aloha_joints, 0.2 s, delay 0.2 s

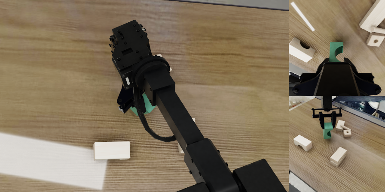R joints 17 26 5 -10 82 -26, 301 63 72, -32 -29 -90, 73 -69 -3, 28. Camera 150 199 725, 23 -20 -95, -4 -98 19
[0.304, 0.452, 0.079, -0.180, 1.438, -0.458, 0.50]

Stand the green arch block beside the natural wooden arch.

[0.344, 0.581, -0.021, -0.233, 1.547, -0.379, 0.28]
